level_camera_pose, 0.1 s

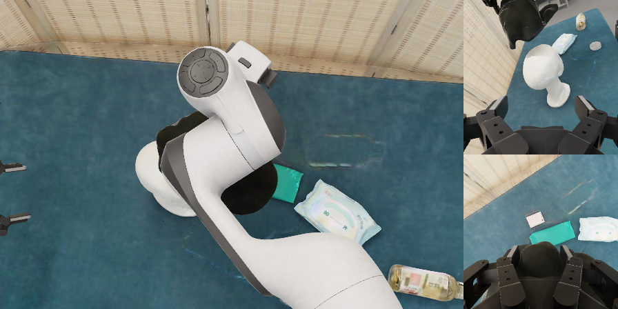R 16 964 371, 16 97 20, 79 0 -62, 52. L -393 1012 228, 83 49 27, 4 42 -91, 85. Camera 1377, 0 96 29, 100 0 0
R504741343516597520579500438052 L402753307583549527504542409085

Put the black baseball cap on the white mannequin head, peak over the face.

R494743339514598516577499436014
